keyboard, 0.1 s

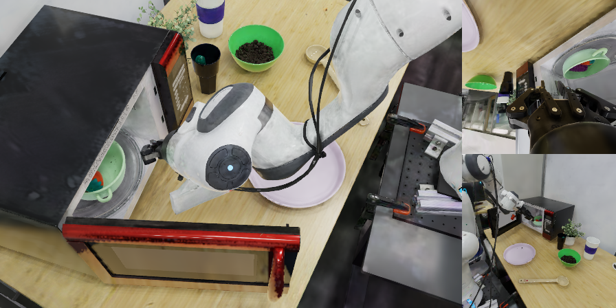R -143 794 533, -41 69 59, -87 -11 -48, 37. Camera 972, 0 84 54, 100 0 0

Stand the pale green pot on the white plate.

> a9 f4
